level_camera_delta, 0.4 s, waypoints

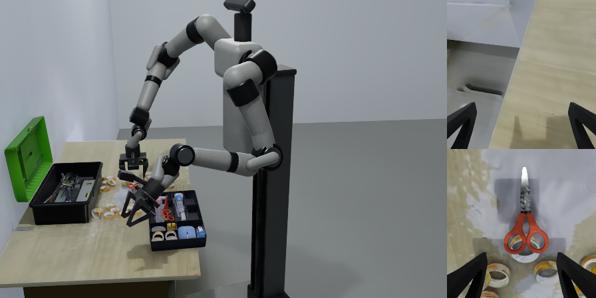R -352 786 1828, 1 100 0, -99 1 -17, 66. L -277 685 1294, -64 66 -38, -36 18 92, 89. Base. Camera 836, 0 34 94, 100 0 0

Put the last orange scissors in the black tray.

R501505500500500500501 L500500500500500500500 B500500500
